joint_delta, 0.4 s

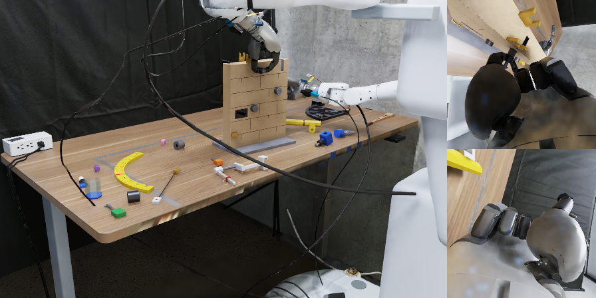R joints -49 -30 -20 -78 38 16 4, 655 -183 186, 39 92 1, -84 35 41, 95, tips -95 -112 222, -93 -224 221, -38 -138 130, -17 -140 127, 0 -149 119. L joints -25 55 75 -104 70 -62 21, 474 48 266, 52 -10 -85, -16 -99 2, 17, tips -52 157 217, -54 185 219, -22 149 125, -2 151 121, 15 158 110. Camera -520 1135 496, 69 -64 -32, -68 -73 0

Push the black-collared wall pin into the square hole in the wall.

L472483535529515510528483t500500500i500500500
